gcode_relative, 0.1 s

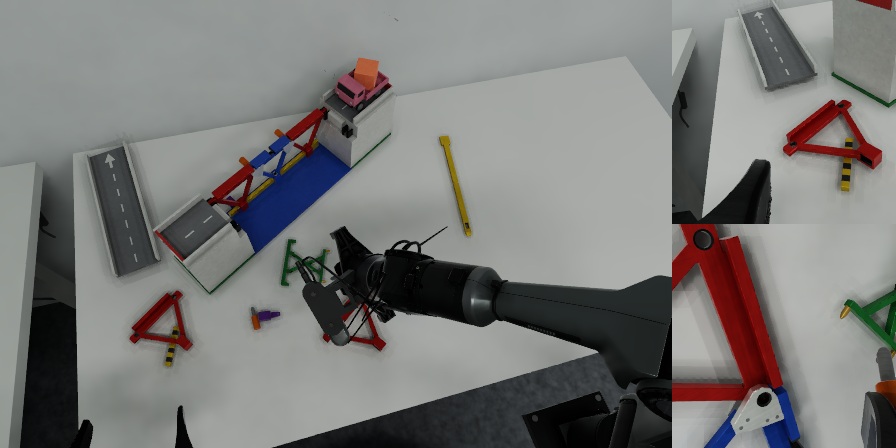R 315 -21 75, 40 20 -89, 85 29 44, 10. L 174 285 144, 93 -5 -36, -11 -98 -16, 100. Camera 98 54 740, 41 -11 -90, -26 -97 0

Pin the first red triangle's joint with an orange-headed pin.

T1 G91 G1 X-2.7 Y-1.5 Z-0.5 A-2.9 B-0.8 C2.7 S0.0
